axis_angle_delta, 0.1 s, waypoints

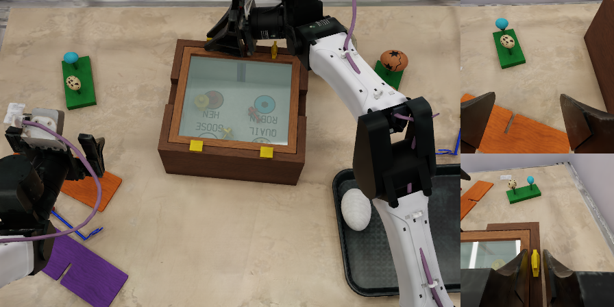R 550 36 138, 12 97 -21, 99 -13 -3, 21. L 362 290 95, 96 -11 -26, -12 -99 0, 90. Camera 0 2 855, 40 0 -92, -1 -100 0

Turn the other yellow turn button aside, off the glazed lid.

right position: -0.3 -1.1 3.8; rotation: 0.03 -0.15 -0.99 10.1; gripper: 2.2
left position: 0.0 0.0 0.0
